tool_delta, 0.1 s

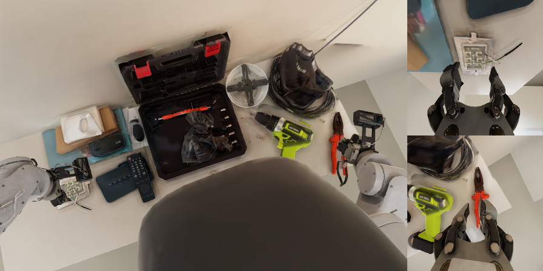R 435 910 209, 5 80 59, 98 6 -17, 24. L -430 960 66, 0 100 0, 35 0 -94, 63. Camera 1007, 0 97 24, 100 0 0

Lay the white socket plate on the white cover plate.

R500500500500500500502 L499500508500499499498
